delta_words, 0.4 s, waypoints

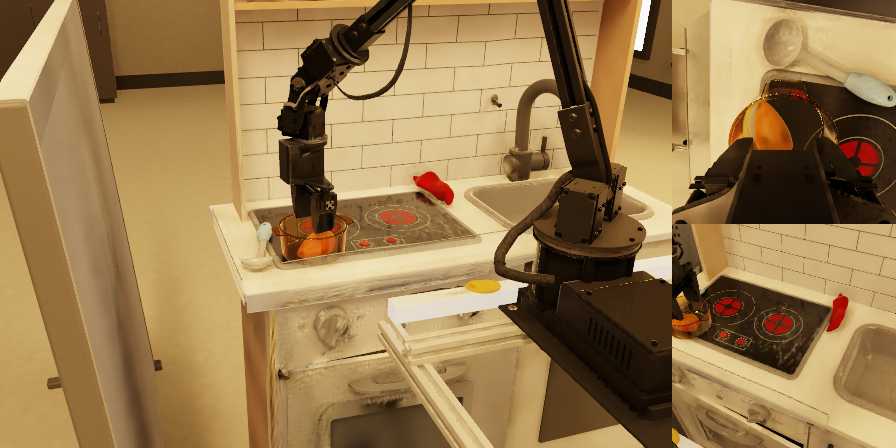R -26 318 757, 1 100 0, -43 0 90, 44. Camera 442, 0 40 92, 100 -1 0

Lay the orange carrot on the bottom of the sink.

R right 4 down 6 near 6 ccw 13 close 1
